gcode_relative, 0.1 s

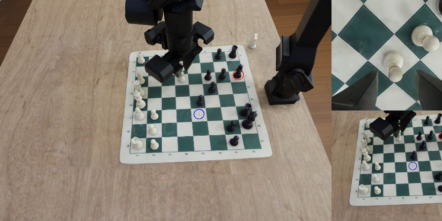R 253 -68 42, -3 1 -100, -72 -70 1, 30. Camera 271 289 475, 6 -48 -88, -100 2 -7

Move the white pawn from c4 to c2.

G91 G1 X-0.2 Y0.1 Z-3.6 A0.0 B0.0 C0.0 S29.6
